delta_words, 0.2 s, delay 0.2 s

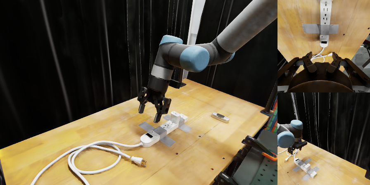R 50 392 579, -25 94 -24, 67 -1 -74, 77. Camera 518, 1 45 89, 100 -3 0

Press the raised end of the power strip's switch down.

R left 1 up 10 away 2 tipaway 0 open 8
